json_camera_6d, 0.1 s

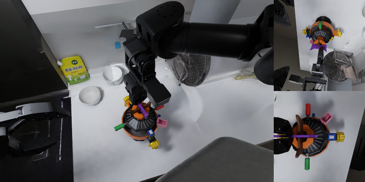R 5 45 599, 0 56 83, -87 41 -28, 6. L -172 89 378, 72 2 69, 47 -74 -48, 92. Camera 766, 0 -56 -83
{"right": {"position": [0.005, 0.045, 0.599], "rotation": [0.494, 0.723, -0.483, -0.870, 0.409, -0.276], "gripper": 0.006}, "left": {"position": [-0.172, 0.089, 0.378], "rotation": [-0.505, -0.671, 0.543, 0.472, -0.741, -0.477], "gripper": 0.092}}

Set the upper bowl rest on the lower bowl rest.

{"right": {"position": [0.005, 0.048, 0.604], "rotation": [0.490, 0.724, -0.485, -0.872, 0.405, -0.277], "gripper": 0.000}, "left": {"position": [-0.172, 0.089, 0.378], "rotation": [-0.505, -0.671, 0.542, 0.473, -0.741, -0.477], "gripper": 0.092}}
